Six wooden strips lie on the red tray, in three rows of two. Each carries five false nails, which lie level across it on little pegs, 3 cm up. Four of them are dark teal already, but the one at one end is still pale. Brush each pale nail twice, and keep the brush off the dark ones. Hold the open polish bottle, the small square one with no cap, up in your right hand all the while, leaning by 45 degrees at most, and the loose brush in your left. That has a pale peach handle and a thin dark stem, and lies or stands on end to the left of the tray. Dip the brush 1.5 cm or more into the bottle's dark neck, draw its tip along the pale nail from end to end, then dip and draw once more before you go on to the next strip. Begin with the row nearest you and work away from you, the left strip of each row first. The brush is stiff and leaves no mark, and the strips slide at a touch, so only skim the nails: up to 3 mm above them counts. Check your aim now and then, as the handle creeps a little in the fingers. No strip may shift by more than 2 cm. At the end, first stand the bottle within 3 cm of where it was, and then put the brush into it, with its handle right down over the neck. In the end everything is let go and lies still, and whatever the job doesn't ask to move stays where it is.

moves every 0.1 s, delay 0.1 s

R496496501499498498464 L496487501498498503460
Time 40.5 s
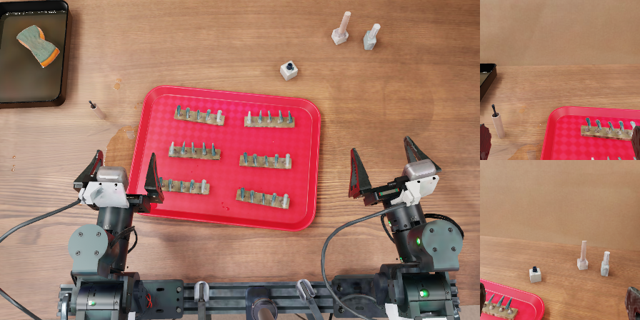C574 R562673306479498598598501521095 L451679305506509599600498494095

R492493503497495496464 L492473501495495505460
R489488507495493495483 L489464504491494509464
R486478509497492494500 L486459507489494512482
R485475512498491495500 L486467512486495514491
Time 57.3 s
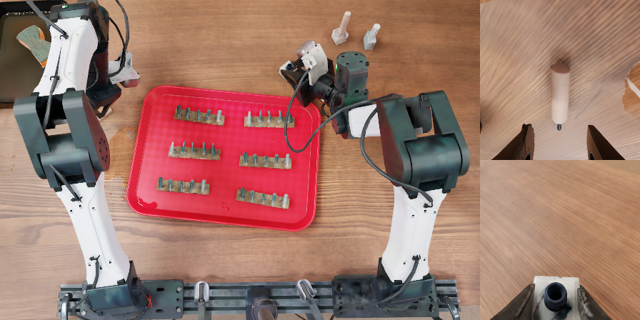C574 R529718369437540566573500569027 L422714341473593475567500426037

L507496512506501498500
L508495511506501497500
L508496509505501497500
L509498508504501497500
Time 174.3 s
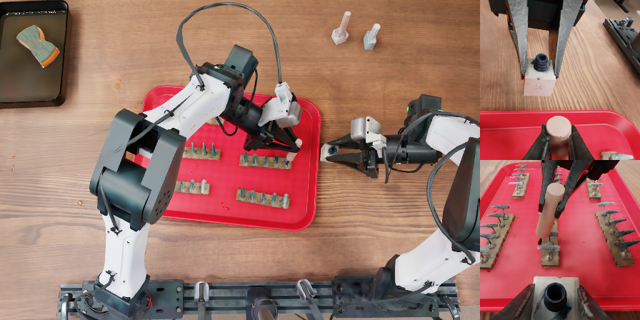C574 R547704313408539511514504599027 L530699314582543462474470408013

L497496517503496498490
L497496517504496498490
L498496516504496498490
L497496515505497498490
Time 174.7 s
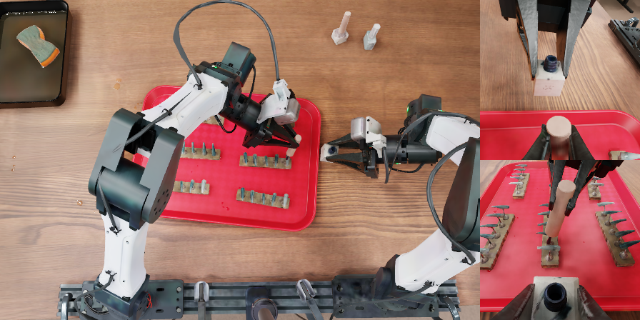C574 R547704313408539511514504599027 L530699316584542465474474407013

L497496514506498498490
L496496515506498498490
L497496515507498497490
L497495517505496498490
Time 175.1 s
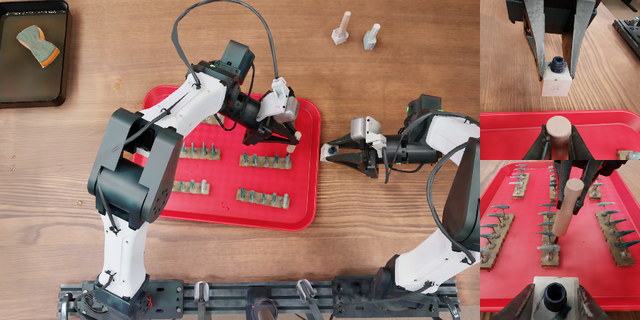C574 R547704313408539511514504599027 L530699318584542467475477406013

L497495517502495499490
L503474510503498498490
L509453503505501496490
L516437500508502495490
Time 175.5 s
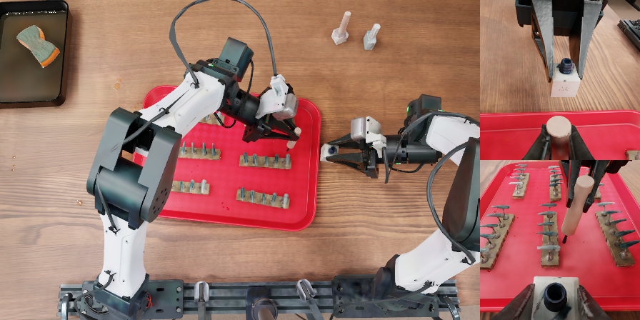C574 R547704313408539511514504599027 L530698320585542468475479405013

L520426498511502492490
L525429496512503491490
L526438496511503491490
L526456497509502492490
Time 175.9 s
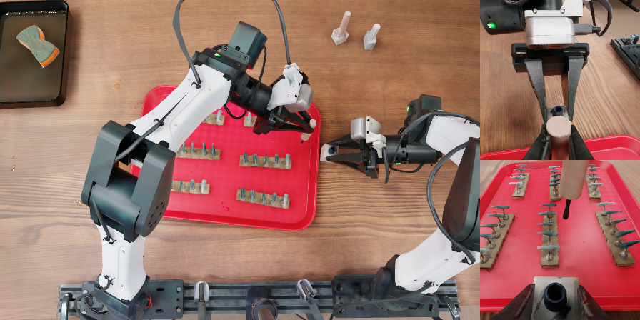C574 R547704313408539511514504599027 L536682318586539468470488405013

L525466498508501493490
L520480497504500497490
L515490497501499499490
L511495500500499500490
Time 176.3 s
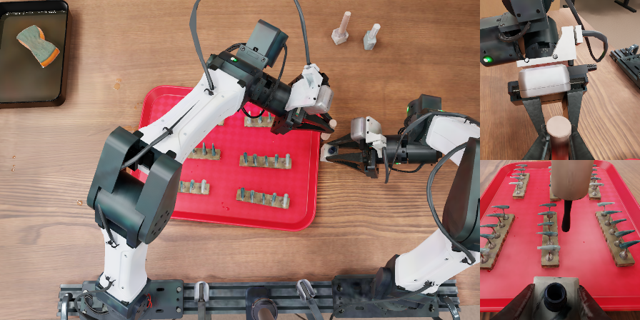C574 R547704313408539511514504599027 L544678316587537466466494406013

L510499501
L511501501500499500490
L510502500502501498490
L508504498503503496490
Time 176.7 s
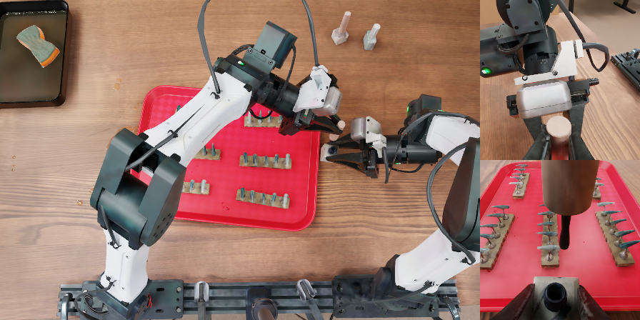C574 R547704313408539511514504599027 L547677315587536466465496406013

L505506498501502497490
L503507497500502499490
L502506498
L502506498499501501490
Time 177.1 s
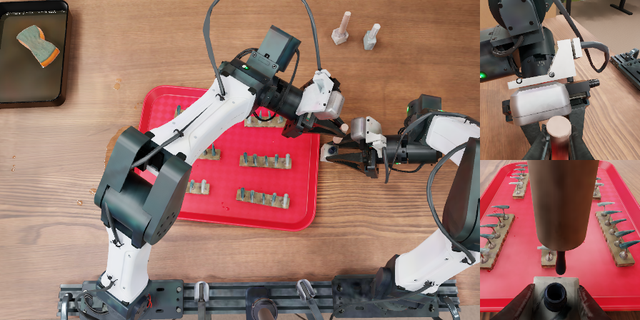C574 R547704313408539511514504599027 L549679314587534464463498407013

L502507498
L502506499
L502505499
L501503500
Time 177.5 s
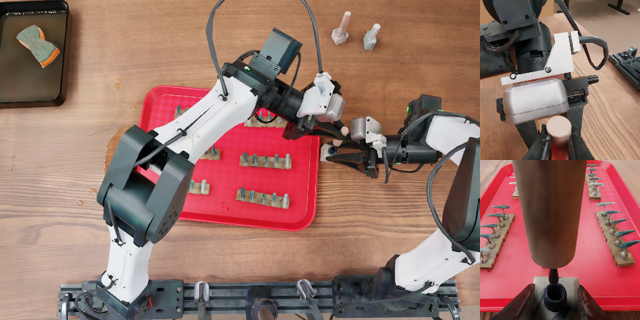C574 R547704313408539511514504599027 L549681313587534463462496408013

L501502500
L501502501
L501502501
L501501501
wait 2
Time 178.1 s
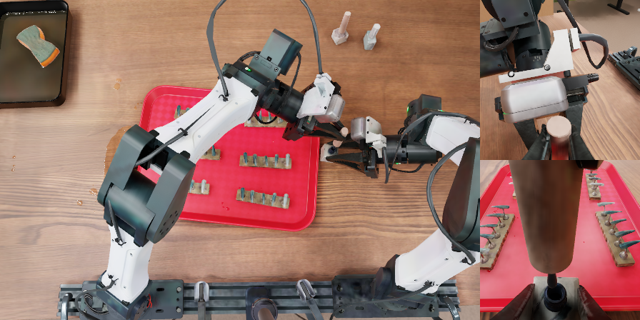C574 R547704313408539511514504599027 L549681313587534463462496408013

hold
L500502502
L499503504
L500505504
L500506504500499501490
L500505503
L499503503
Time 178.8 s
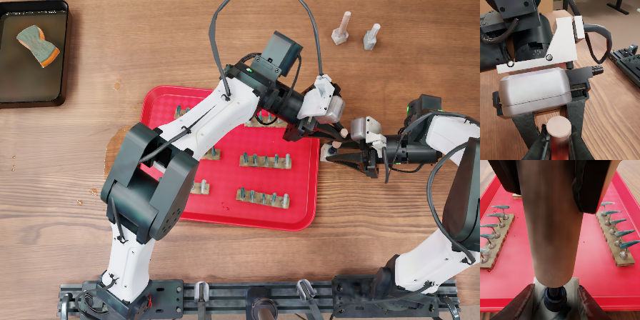C574 R547704313408539511514504599027 L549683313586534463462495408013

L499506502499499502490
L499508502
L499509502
L499509501498500502490
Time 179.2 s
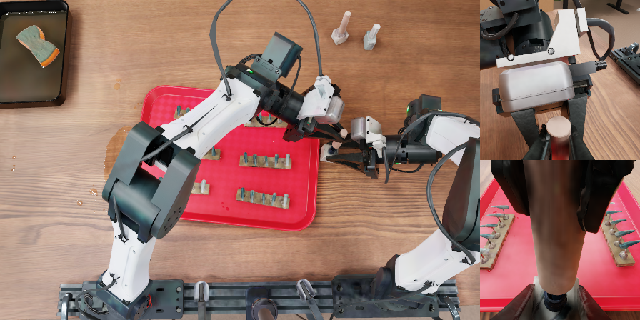C574 R547704313408539511514504599027 L550685314586534462462495408013

L500509501
L500508500498500502490
L500504500
hold
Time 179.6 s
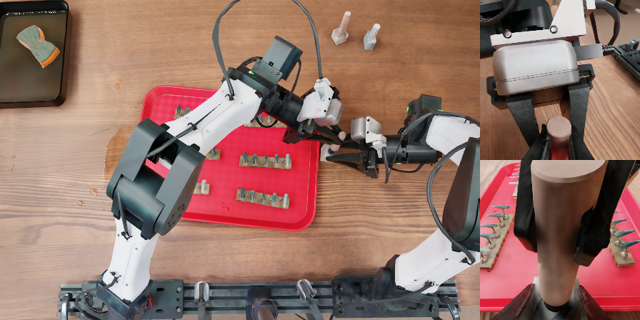C574 R547704313408539511514504599027 L550688314586535462462492408013

hold
hold
L499487499502500499490
L499475499505500497490
L499465499508500495490
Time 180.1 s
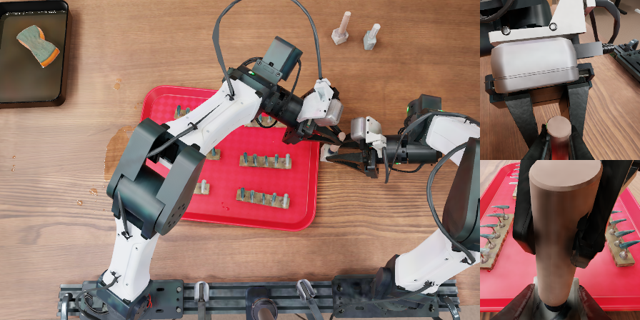C574 R547704313408539511514504599027 L549688313585535461462491408013

L498455498510500494490
L498453497510500494490
L498459498509500494490
L485470505504496500490
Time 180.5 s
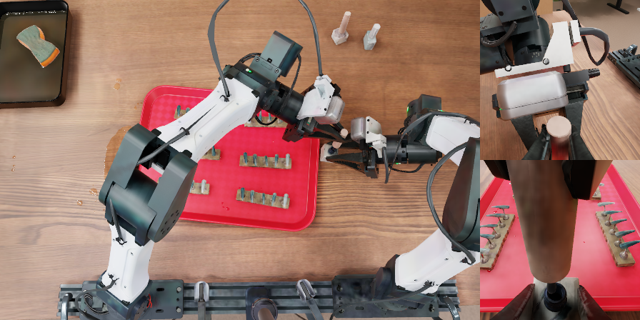C574 R547704313408539511514504599027 L549682313586534463462497408013

L471479512500493505490
L476480513502494504490
L475491516502494504490
L476501510499495505490
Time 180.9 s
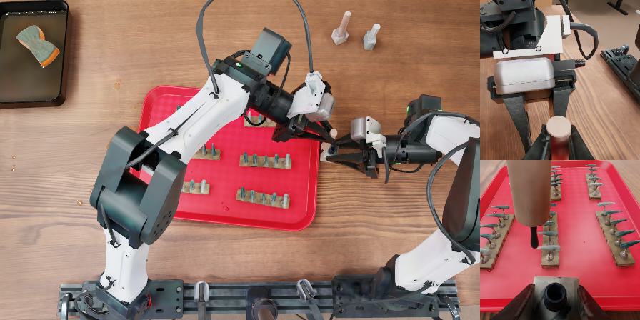C574 R547704313408539511514504599027 L544681312585537463465487407013

L476506507498495506490
L473515506496494508490
L470523503492494510490
L473523503493495509490
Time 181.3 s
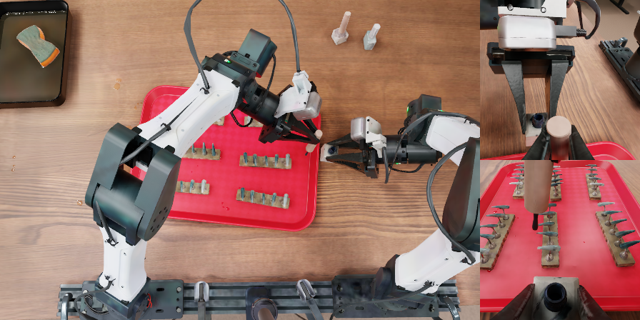C574 R547704313408539511514504599027 L537686313583541463471476407013

L478522505495496507490
L483521505496497506490
L486521504497497505490
L489517506499497503490
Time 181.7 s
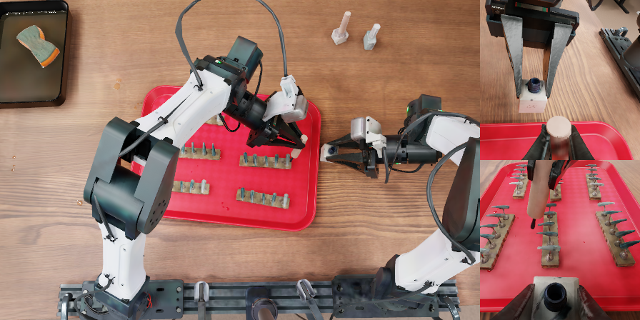C574 R547704313408539511514504599027 L531692313582544462475468409013

L490515507500497503490
L497509505501500500490
L501506501502501498490
L503502499503503496490
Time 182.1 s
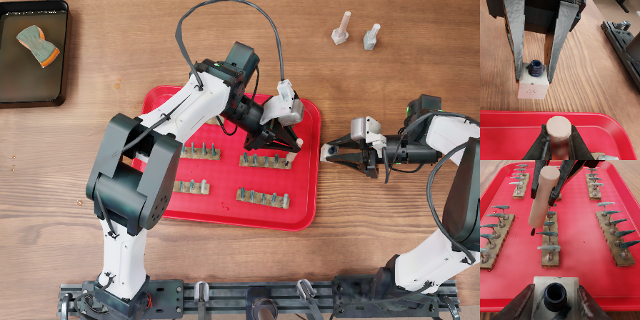C574 R547704313408539511514504599027 L530696313581545462476465409013

L503499499503502495490
L503501498501502496490
L502503496499502498490
L502505495
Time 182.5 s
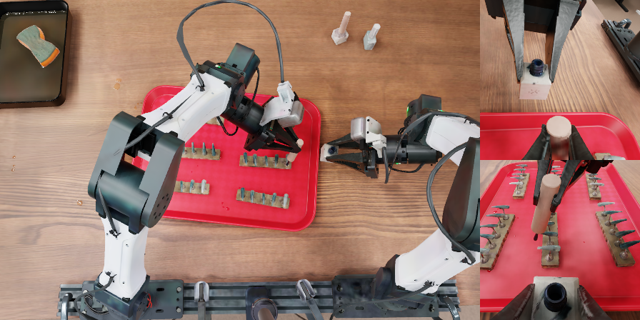C574 R547704313408539511514504599027 L531697313581544461474468409013

L501506495498501499490
L501503496
L501501498
hold
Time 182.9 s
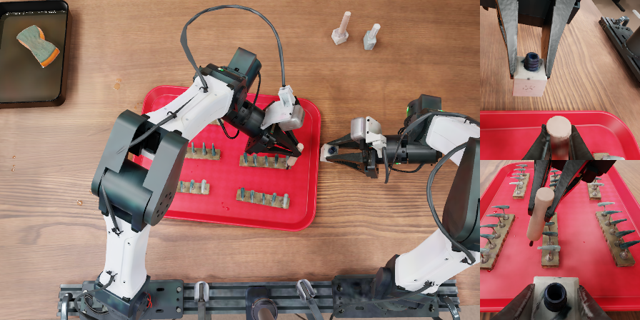C574 R547704313408539511514504599027 L531699311580544460474466410013

hold
hold
hold
hold
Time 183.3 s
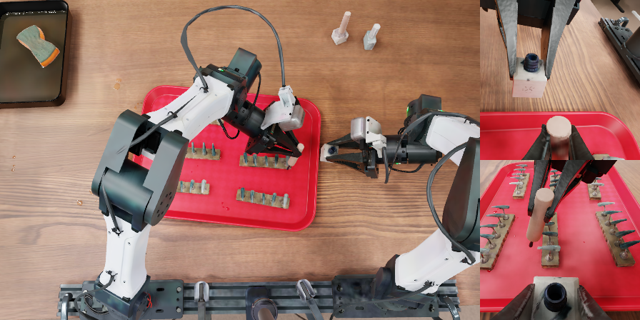C574 R547704313408539511514504599027 L531699311581543460473466410013

hold
L496498508502498499490
L492496516504496499490
L492496516504496499490
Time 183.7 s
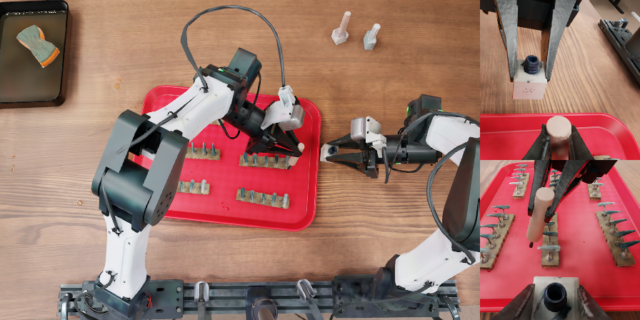C574 R547704313408539511514504599027 L531699311581542460473467410013

L493496516504497499490
L494496515503496499490
L496496515502496500490
L496496515502495500490
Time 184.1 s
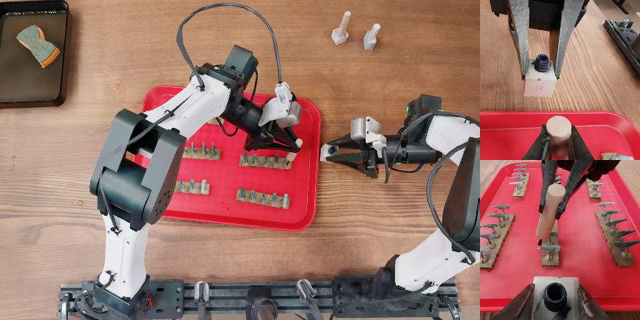C574 R547704313408539511514504599027 L530699314583542463474469408013

L496496515501495500490
L496496514502496500490
L495496513502496500490
L495496514504497499490
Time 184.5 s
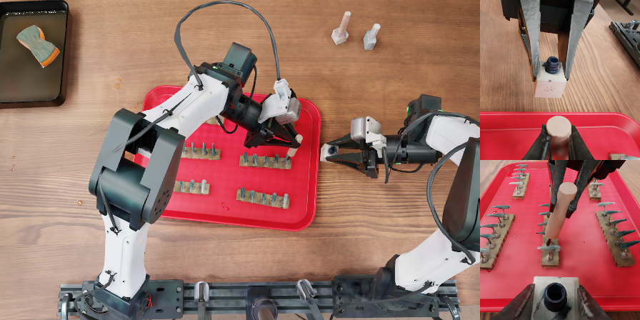C574 R547704313408539511514504599027 L531699316584542465475471407013

L495496514505498498490
L495496514506498498490
L495496514507498498490
L496496514506498498490
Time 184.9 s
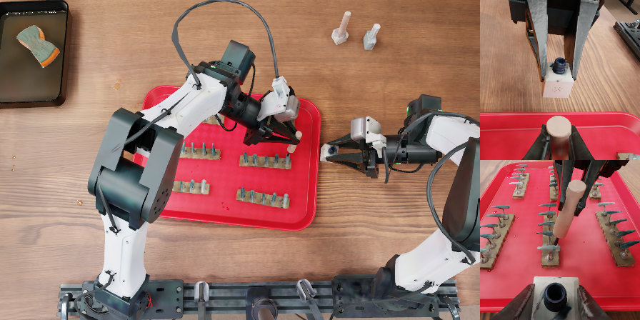C574 R547704313408539511514504599027 L531699318585542467476475406013

L495496513506498498490
L495496514503497499490
L495496515501495500490
R500495501501500499490 L493481514502495500490
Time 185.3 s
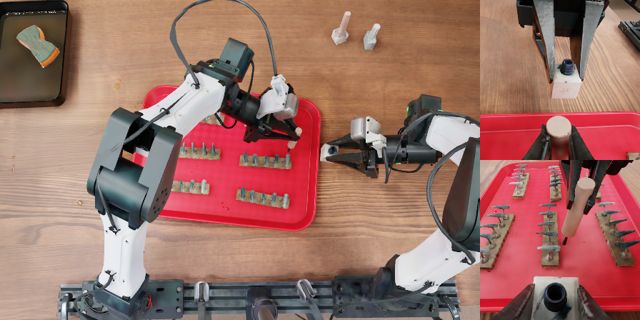C574 R547704313408539511514504599027 L531698320586541469476480405013

R500491503501500498490 L490467513503496500490
R499488504501500497490 L489457512505496499490
R496485509502500497490 L481449517510496497490
R493485514502500497490 L472446518511495496490
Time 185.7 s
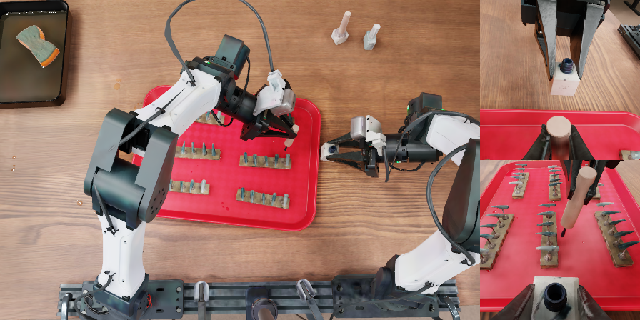C574 R546703314409540511514503599027 L528695321586542470478476405013

R492486517502500497490 L465449518512495496490
R489490518500500497490 L461455518512495496490
R487493519498500497490 L460458517513495496490
R484496519496500498490 L459460517514495496490
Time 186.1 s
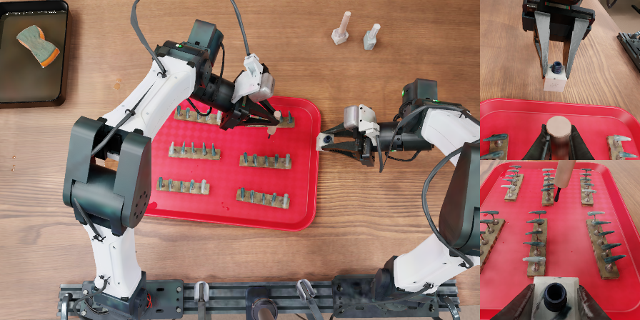C574 R544701318410542511512501599027 L519687323587542475483477404013

R490498513495501499490 L471466514514497496490
R484500517494502499490 L474466516515496496490
R477500523496501499490 L472466518514495496490
R476498523496501499490 L472466518512494496490
